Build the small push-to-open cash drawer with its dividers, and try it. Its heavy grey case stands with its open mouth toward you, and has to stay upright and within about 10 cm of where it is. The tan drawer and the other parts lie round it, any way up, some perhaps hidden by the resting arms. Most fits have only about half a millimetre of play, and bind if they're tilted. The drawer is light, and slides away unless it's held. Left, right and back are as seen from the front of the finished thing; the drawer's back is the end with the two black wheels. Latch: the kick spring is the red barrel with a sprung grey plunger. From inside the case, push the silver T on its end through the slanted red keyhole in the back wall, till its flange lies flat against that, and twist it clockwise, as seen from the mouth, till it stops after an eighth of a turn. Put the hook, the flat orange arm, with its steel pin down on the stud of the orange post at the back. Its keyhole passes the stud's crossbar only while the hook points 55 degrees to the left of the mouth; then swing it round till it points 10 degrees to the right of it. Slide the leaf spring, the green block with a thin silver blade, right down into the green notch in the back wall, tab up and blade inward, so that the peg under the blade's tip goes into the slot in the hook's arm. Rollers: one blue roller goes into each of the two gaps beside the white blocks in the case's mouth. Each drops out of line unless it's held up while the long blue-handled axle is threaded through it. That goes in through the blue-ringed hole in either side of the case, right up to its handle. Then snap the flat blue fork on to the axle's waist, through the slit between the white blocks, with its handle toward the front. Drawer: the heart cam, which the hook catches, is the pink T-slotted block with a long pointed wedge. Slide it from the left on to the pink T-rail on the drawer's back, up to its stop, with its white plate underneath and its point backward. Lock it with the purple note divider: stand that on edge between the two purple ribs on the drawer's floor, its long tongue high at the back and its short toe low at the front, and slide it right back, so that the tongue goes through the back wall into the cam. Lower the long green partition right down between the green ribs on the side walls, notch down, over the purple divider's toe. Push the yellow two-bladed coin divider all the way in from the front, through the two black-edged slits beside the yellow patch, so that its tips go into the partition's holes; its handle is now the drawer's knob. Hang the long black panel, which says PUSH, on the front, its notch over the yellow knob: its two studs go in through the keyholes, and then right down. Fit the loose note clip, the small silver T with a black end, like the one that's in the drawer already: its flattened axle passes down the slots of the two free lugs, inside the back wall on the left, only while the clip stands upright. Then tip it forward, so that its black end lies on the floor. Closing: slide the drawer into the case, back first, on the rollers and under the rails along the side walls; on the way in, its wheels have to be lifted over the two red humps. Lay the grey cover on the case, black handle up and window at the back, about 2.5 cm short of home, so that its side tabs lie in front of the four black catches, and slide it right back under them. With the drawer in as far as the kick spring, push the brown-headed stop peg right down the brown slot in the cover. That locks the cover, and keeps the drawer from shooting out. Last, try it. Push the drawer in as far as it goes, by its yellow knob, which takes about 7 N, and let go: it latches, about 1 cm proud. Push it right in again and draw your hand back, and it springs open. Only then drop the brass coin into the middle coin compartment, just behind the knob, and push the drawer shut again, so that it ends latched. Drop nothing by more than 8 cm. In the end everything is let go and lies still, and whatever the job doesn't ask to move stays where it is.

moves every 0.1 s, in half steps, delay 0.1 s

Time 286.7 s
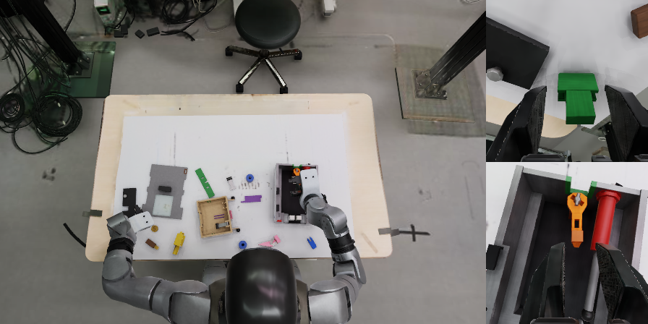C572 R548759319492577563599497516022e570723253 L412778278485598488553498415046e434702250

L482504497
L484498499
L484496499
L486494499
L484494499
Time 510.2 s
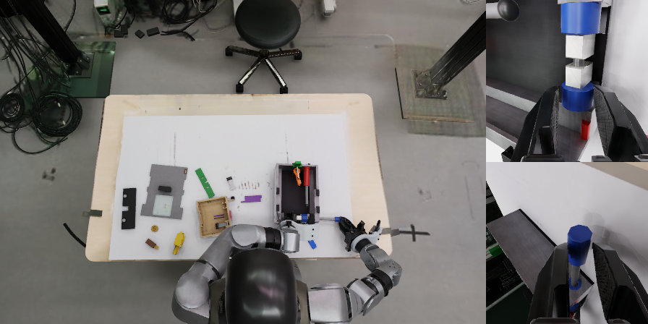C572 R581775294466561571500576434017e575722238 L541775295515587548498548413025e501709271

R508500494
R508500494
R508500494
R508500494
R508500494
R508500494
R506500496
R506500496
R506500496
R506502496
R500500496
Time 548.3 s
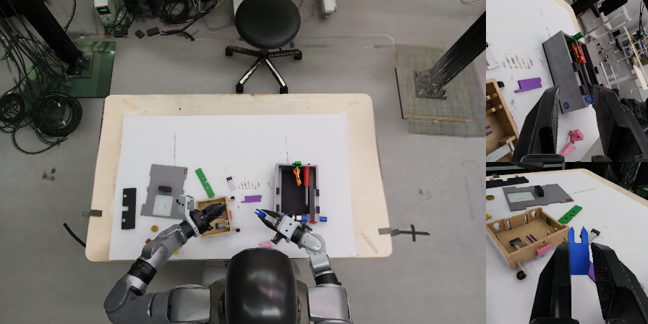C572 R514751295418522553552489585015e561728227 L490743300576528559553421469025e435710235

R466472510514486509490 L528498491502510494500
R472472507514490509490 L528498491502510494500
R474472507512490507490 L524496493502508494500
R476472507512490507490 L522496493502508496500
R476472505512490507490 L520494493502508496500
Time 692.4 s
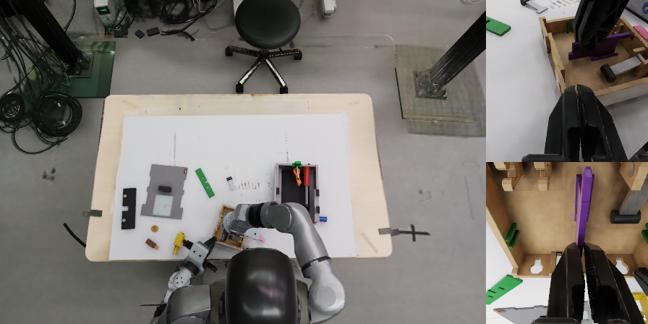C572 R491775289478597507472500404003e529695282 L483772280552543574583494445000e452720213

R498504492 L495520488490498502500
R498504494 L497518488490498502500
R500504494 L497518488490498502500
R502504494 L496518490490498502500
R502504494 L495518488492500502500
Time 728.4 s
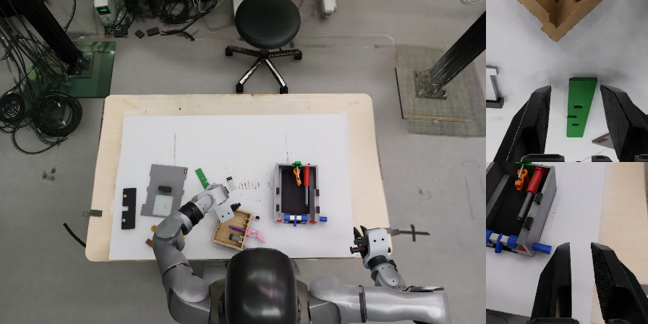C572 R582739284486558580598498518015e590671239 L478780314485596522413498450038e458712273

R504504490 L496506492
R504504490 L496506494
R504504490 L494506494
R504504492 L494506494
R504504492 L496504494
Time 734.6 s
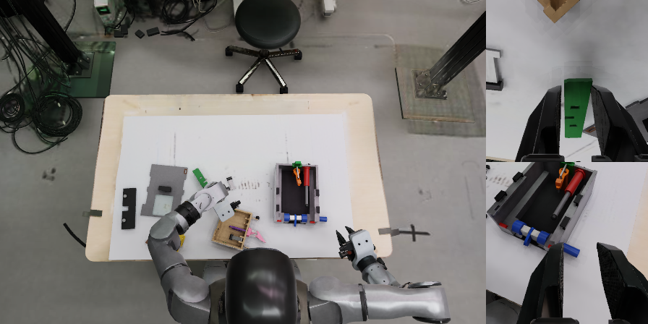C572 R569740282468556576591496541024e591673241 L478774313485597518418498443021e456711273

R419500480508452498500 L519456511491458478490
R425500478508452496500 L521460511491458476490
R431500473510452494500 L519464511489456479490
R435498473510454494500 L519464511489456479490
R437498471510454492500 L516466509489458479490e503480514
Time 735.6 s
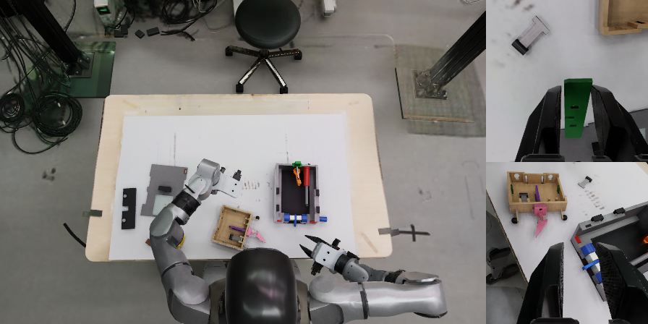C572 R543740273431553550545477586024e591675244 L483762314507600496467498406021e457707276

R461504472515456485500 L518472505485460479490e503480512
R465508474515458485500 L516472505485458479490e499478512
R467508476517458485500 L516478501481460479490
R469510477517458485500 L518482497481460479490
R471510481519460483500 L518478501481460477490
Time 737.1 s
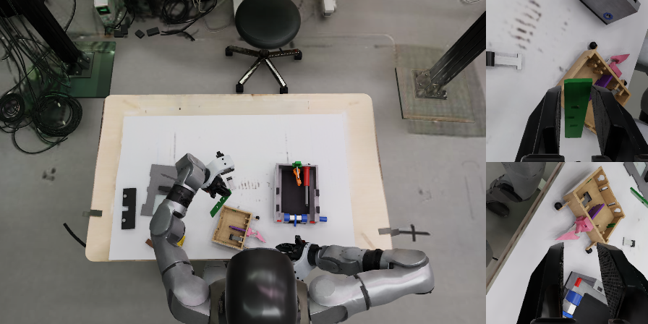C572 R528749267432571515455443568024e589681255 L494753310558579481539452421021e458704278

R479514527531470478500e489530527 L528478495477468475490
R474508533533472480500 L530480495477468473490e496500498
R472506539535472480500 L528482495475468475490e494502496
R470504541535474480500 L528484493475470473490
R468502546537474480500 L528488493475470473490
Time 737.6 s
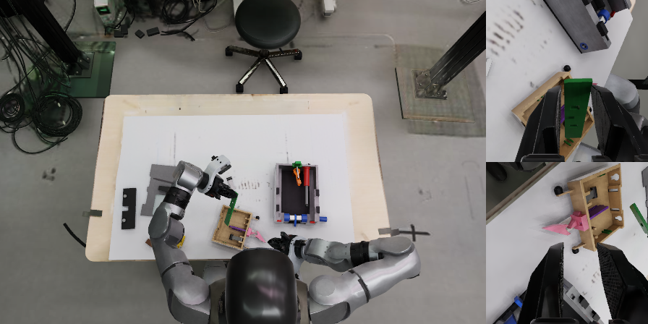C572 R523753272441579516432441543024e586687262 L499751308574565483547432443021e457706276

R466496550537476480500 L520488499485480481490
R469494556539478480500 L512486503493490488490
R465488560541480482500 L506488506500496494490
R463484562541482484500 L506490504
R463478562541484484500 L504490504
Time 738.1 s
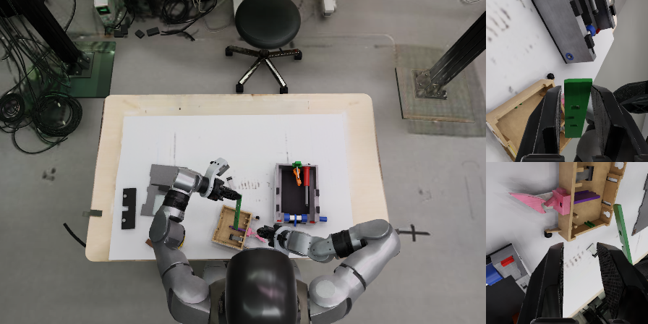C572 R516754282450582527418445515024e578692272 L501750307581557486546423455021e457708275

R463476556535486486500 L506490504
R468476548532488490500 L506490504
R472476537526490495500 L504490504
R476474533522492497500 L504490504
R477476527518494497500 L504490504
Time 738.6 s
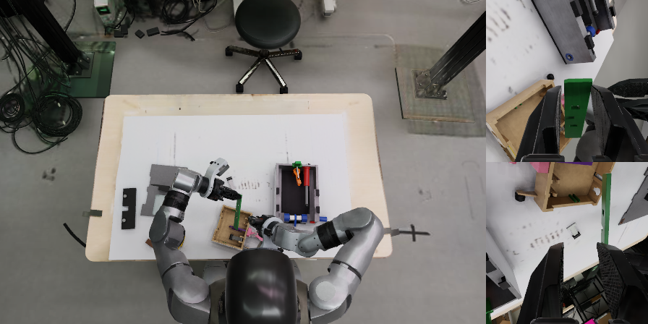C572 R511751291455580539412452497024e570693278 L501750307581557487546423456021e457708275

R479478523516494499500 L504490504
R479478519514494501500 L504490504
R481478519514496501500 L504490504
R479480517512496501500 L504492504
R479478517512496501500 L502494504
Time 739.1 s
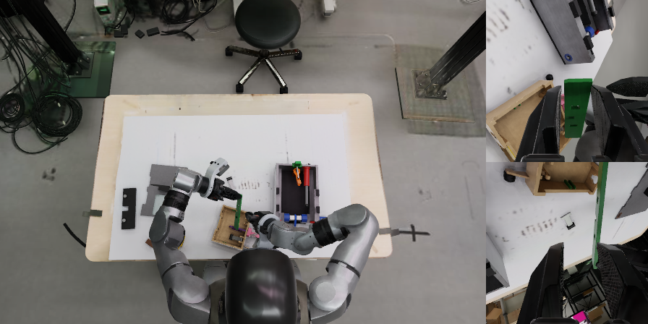C572 R508749295457579544411456491024e568692280 L502750307582556487546423456021e457708275

R481478519512494501500 L502496502
R481478515510496502500 L502496502
R482482511508496504500 L502496502
R484484507506496504500e500504498
R488484509506496504500e502504498
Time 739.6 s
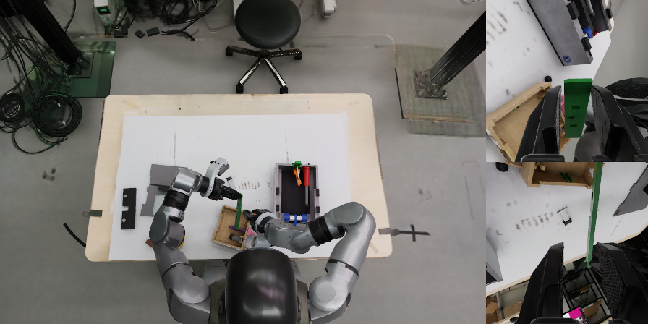C572 R507748296457578546410458489024e566692281 L502749307582556487545423455021e457708275

R488486507506496504500
R488486509506498504500
R488486507506498504500
R488486507506498504500
R488486505506498506500
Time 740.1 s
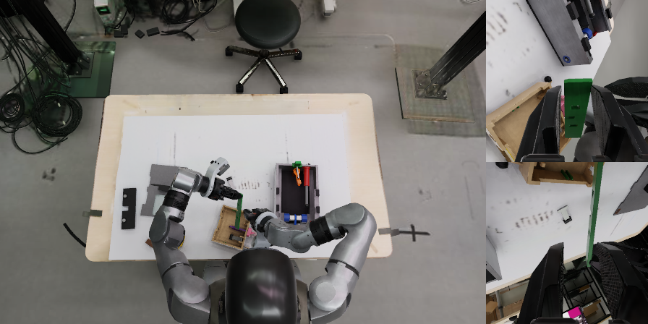C572 R507748296458578546410458488024e567693281 L502749307582556487545423455021e457708275

R486486505504498506500
R488486503504496506500
R488486503504496504500
R488488503504498504500
R488488503
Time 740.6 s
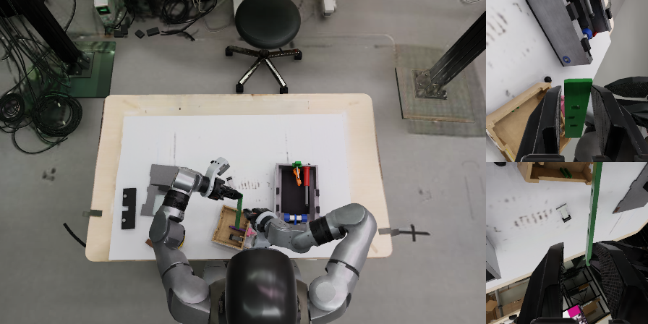C572 R507748297457577547410458488024e567693281 L502749308582556487545423455021e457708275

R486486503504496504500
R488486503504496504500
R488486503504496504500
R488486503504496504500
R488486505504496504500
R480490507504496506500
R476492509504496508500
R475492513506496508500
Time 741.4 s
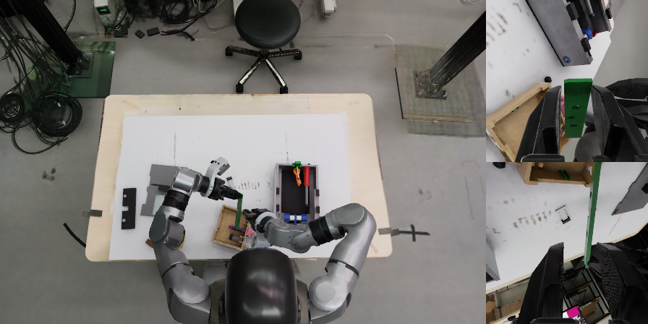C572 R507748297457577546411457487024e566693281 L502749308582556487545423455021e457708275

R475492511504496508500
R472494509504496508500
R474494509504496510500
R478492509504496508500
R482488509504496506500
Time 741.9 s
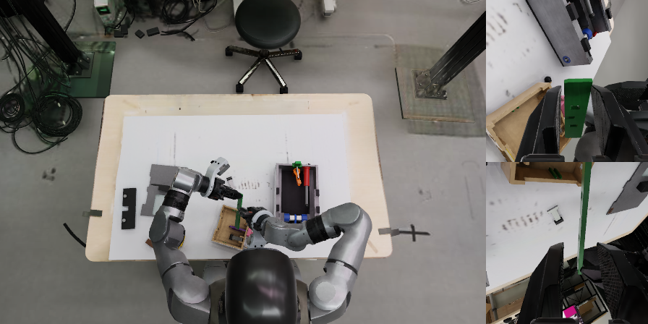C572 R504750298454575547412454486024e565694281 L502749308582556487545423455021e457708275

R484488505504498504500
R486488503
R486486505504498506500
R488486505504498506500
R488486505504496506500
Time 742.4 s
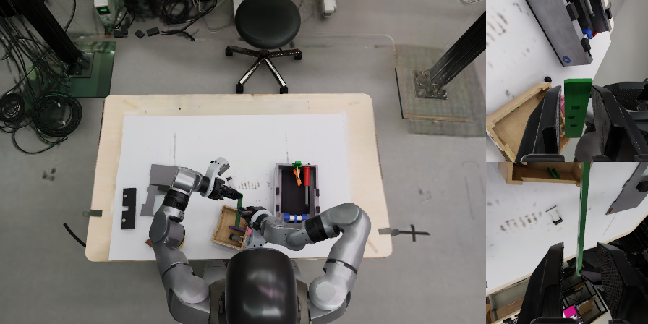C572 R503750298453575546412454486024e564695281 L502749308582556487545423455021e457708275

R488486505
R488486505
R488486505
R488486505
R488486505
R490488504
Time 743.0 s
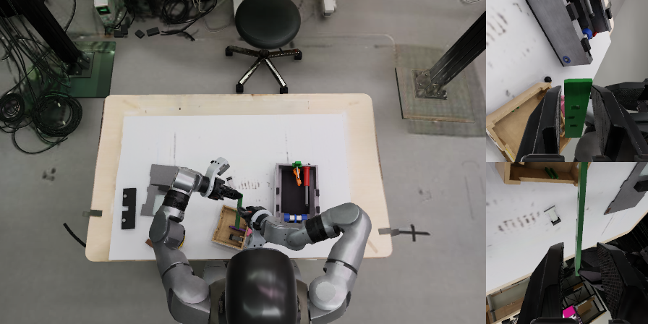C572 R503750298452575546413453485024e565695281 L502749308582556487545423455021e457708275

R492490502
R494494502
R496494500
R496496500
R496496500
R496496500
R496496500
R496496500
R496496500
R498496500
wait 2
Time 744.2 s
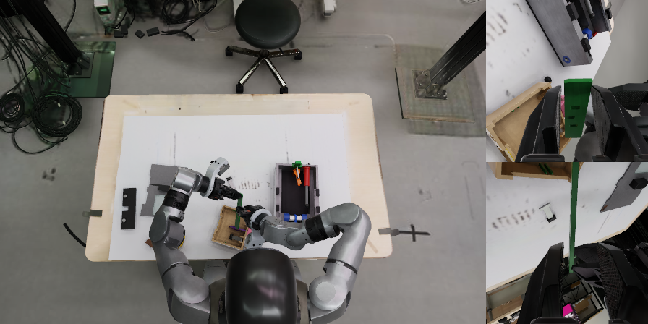C572 R502748299451573547413453484024e564695281 L502749308582556487545423455021e457708275

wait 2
R498510506500502498500
R496516510498504496500
R497522512
R500522508496504496500
R498522506
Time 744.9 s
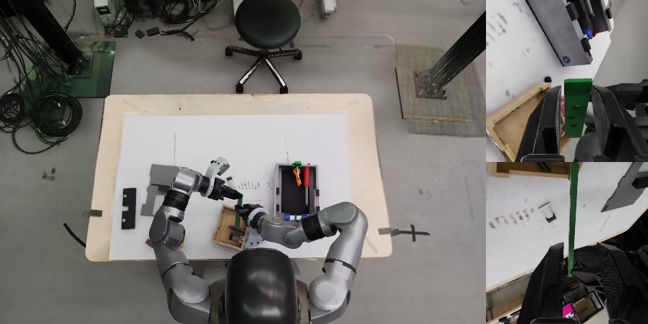C572 R501750301452574548413454484024e562695282 L502749308582556487545423455021e457708275

R498518504
R498518504
R496518504
R498516502
R500510500
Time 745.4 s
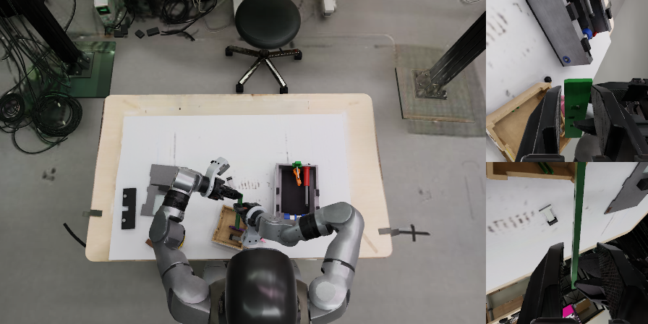C572 R499753302453574548413454485024e561697282 L502749308582556487545423455021e457708275

R504508498
R502506498
R502506498
R502506498
R502506498
R502506498
R502506496
R502504498
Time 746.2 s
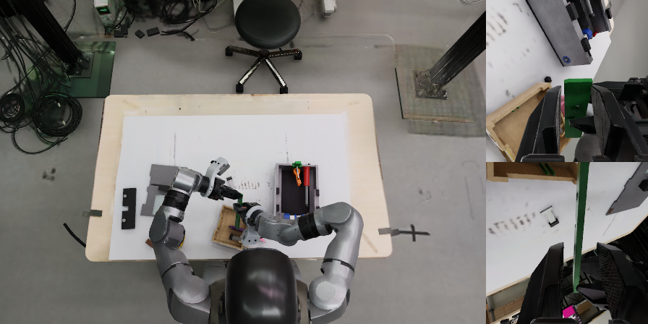C572 R500753302453575547412454485024e561697282 L502749308582556487545423455021e457708275

hold
hold
hold
R500502500500500500475
R500500500500500500475
R500500500500500500489
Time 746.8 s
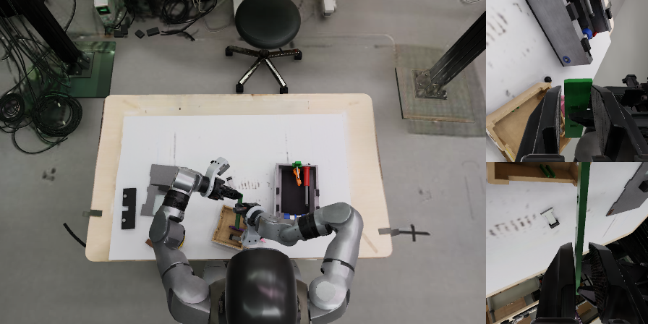C572 R500754302453575547412454486007e561697282 L502749308582556487545423455021e457708275

hold
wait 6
L500500500500500500514
L500500500500500500509
L500500500500500500507
hold
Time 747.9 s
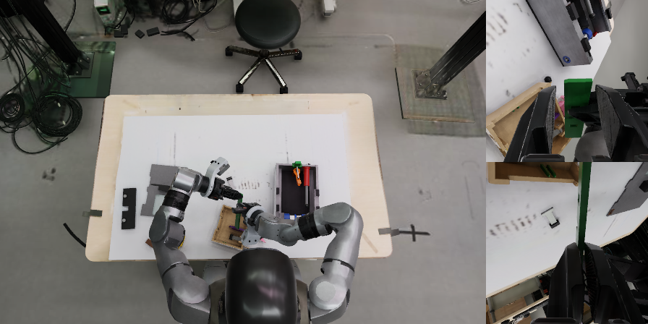C572 R500754302453575547412454486004e561697282 L502749308582556487545423455030e457708275

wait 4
L492496500
L486490501
L488492501
L496498498
hold
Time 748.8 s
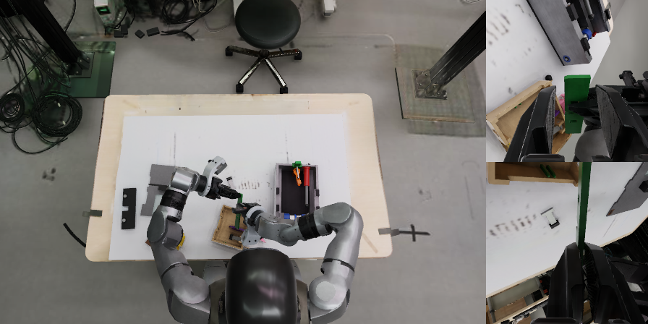C572 R500754302453575547412454486004e560697282 L500748308582556487545423455030e455707275

hold
R496508494490506490497 L472492501504500506500
R493516488479512483497 L446484505509500512500
R491522486471516477497 L430492505519500521500
R496522492471520473497 L432504503525500527500
R494520492471520473497 L432512503529500531500
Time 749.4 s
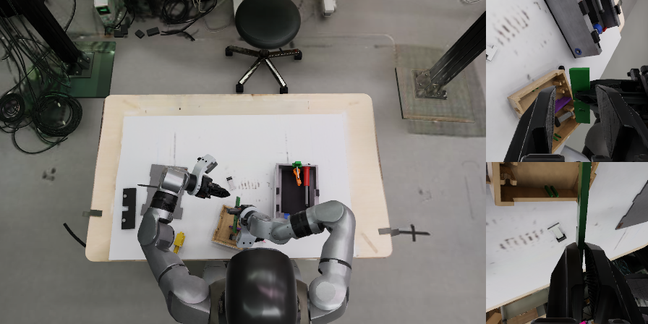C572 R498756299463584540408461495004e555698283 L491746309577563492552430450030e450705273

R494520492471520473497 L432512507531500531500
R496520492471520473497 L434514511533500530500
R494520490471518473497 L433518513533498530500
R496518492471520473497 L435518515535498530500
R496518492471520473497 L433518517536498532500
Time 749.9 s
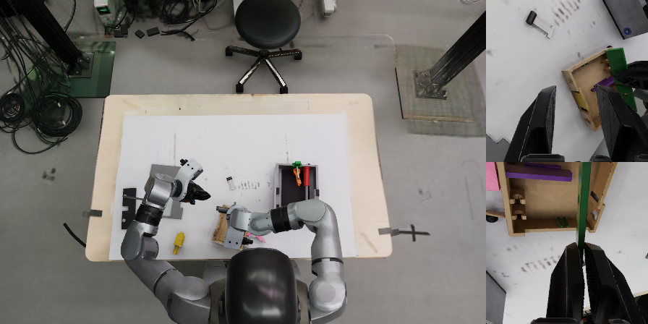C572 R495761295485596523403481513004e544698284 L476750310561579508565456438030e442704265

R496518492469520475497 L433514517536500532500
R496518494471520475497 L435512517536500532500
R496526494477516481497 L433508517536500532500
R502536500483514485497 L435506517536502532500
R506528502492508490497 L435500517538502532500
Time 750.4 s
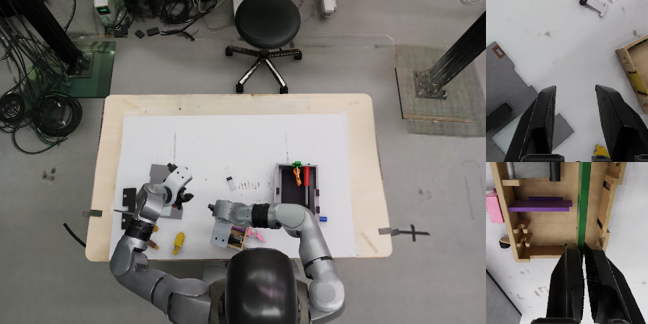C572 R493766292502600504403500526004e533700282 L462755312541587527571488431030e437704256

R510514504496504494497 L439500513537504530500
R508504502 L442492511539506530500
R504502500 L446488511539506530500
R506502502 L450486506539508530500
R506502502 L454484506541510530500
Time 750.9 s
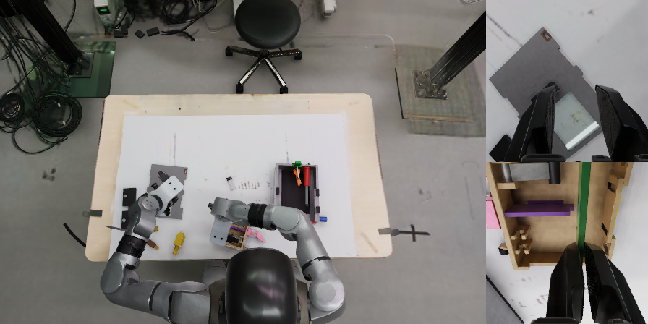C572 R493768293504600501404503528004e531702280 L450756312524585547567520429030e433703246

R504502500 L462480502541512528500
R504502500 L466478500541514528500
R504502500 L476476493541516526500
R504502500 L481476489541518526500
R504502500 L491476480539520524500e494474462
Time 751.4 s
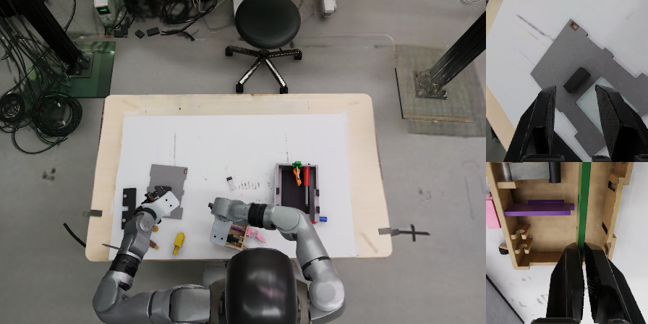C572 R493768293504600501404503528004e531702280 L443754309514571569552554434030e431700235

R504502500 L499476476539524522500e496476466
R504502500 L514484463537528518500
R504502500 L522488455537528514500
L529494443535530510500
L537500434530532507500
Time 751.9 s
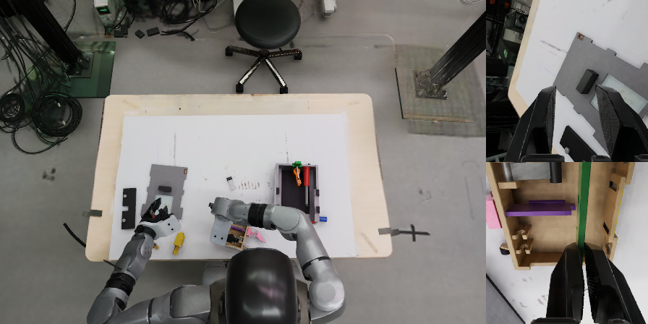C572 R493768293504600501404504528004e531702280 L445752302520554582535574442030e431697228

L527502447520524505500
L531510440512522501500
L535516432510522498500
L539518426510524498500
L538522420506524496500
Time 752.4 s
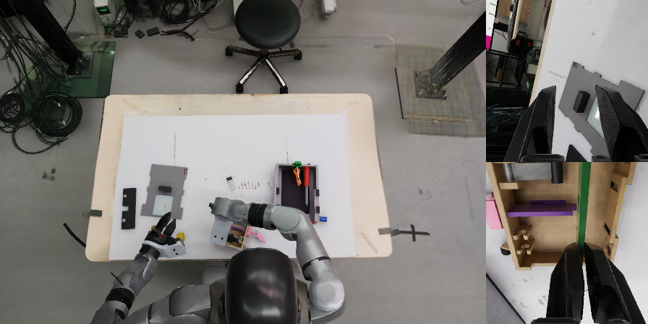C572 R494769292505600501404504528004e531702280 L454751291535540585524584451030e432698222

L540526416502524492500
L540528418498522490500
L540536418495518488500
L542540420493516488500
L538542422491516488500
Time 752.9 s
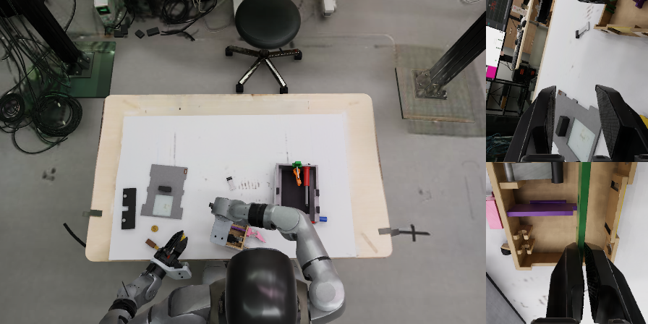C572 R494769293505600501404504528004e531702280 L463754278551531580522585452030e434701219

L527532439492512492500
L519530447492510492500
L520530449490508492500
L520530449490506492500
L516526453490506494500
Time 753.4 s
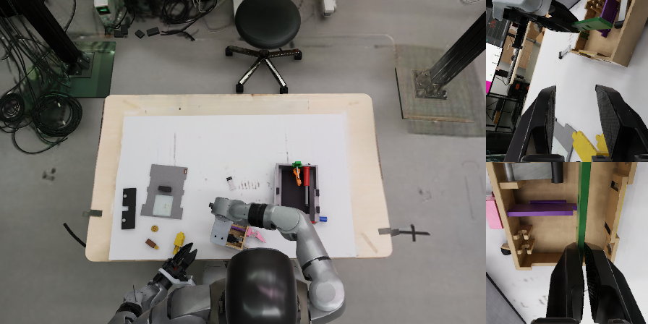C572 R494769293505600501404504528004e531702280 L469759270560528575524584451030e437706218

L514524457490504494500
L510522461490504496500
L510520461490502496500
L508516466490502496500
L508516466490502496500
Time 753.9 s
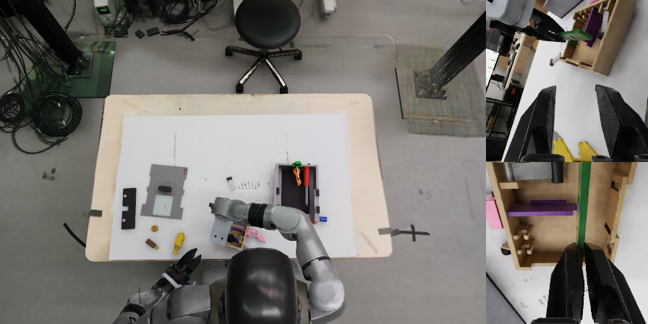C572 R494769293505600501404504528004e531702280 L472762267563526573525582449030e438708218

L508516466490504496500
L506516466492502496500
L504514468492502498500
L503512472490500498500
L503510474490500498500
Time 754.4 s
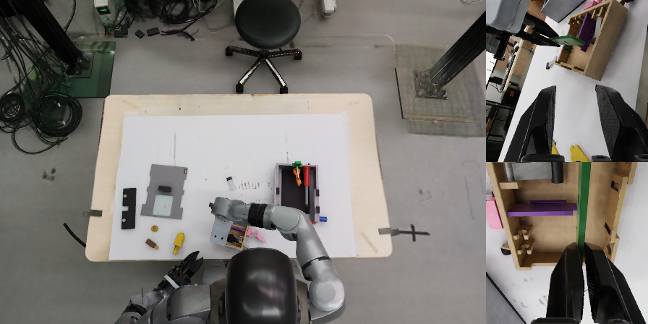C572 R494769293505600501404504528004e531702280 L473763265564525572526582449030e439710219

L501508476490500498500
L501508476492500498500
L501508476492500498500
L499508476492500500500
L501510474490500500500
L501510476490500500500
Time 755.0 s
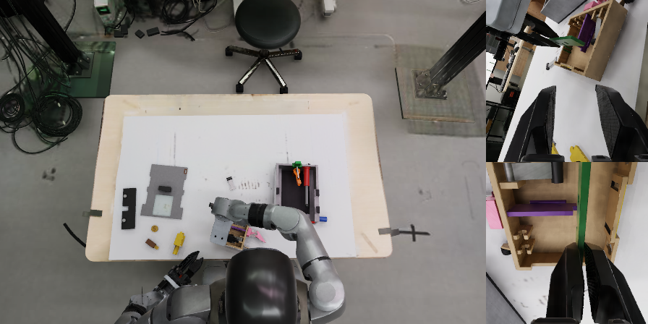C572 R494769293505600501404504528004e531702280 L473763265564525572526582449030e439710219

L501510476490500500500
L499508476492500500500
L499508476492498500500
L499508476492500500500
R500504498 L499508476492500500500
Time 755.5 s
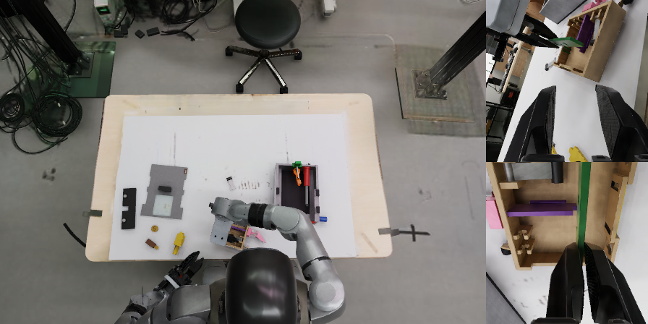C572 R494769293505600501404504528004e531702280 L474763265565526572525582448030e439710219

R500508498 L499508476492500498500
R502510498 L499508476492500498500
R502510498500498498497 L499510476490500500500
R500506498 L501510474490500500500
L501510476492500500500
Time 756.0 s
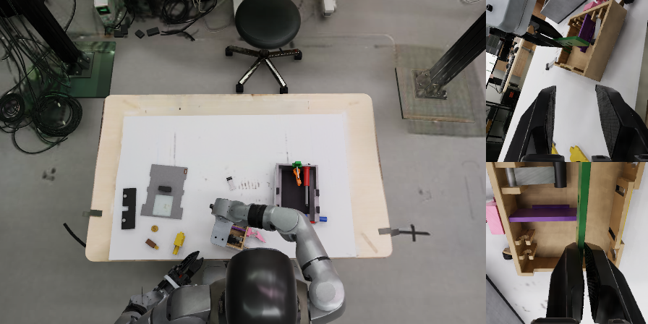C572 R494770292506600500404506529004e530703280 L474763265565525572525582448030e439710219

L499508476492498500500
L499508476492498500500
L499508476492500500500
L499510476492500498500
L499510476492500498500
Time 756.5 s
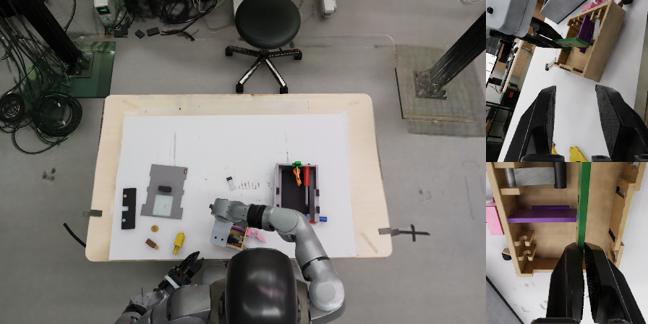C572 R494770292506600500404506528004e530703280 L474763265565525572525582449030e439710219

L499510476490500500500
L503508474490500500500
L501508476490500500500
L497508478492498500500
L497510478492498500500
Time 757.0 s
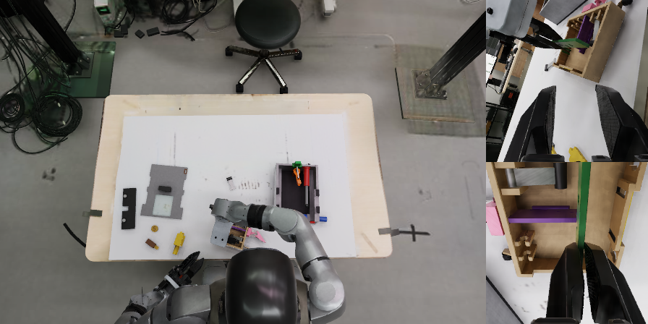C572 R494770292506600500404506528004e530703280 L474763265565526572525582448030e439710219

L499508478492498500500
L499508476492498500500
R498500502 L499508478492498498500
L499510478492498498500
L499510478492498498500
L501508474490500498500
